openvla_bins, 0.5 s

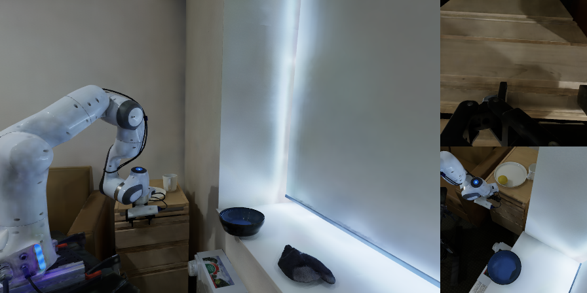R -412 406 1325, -12 88 46, -95 4 -32, 79. Camera 715, 1 -99 -14

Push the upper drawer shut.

127 128 131 128 128 128 225
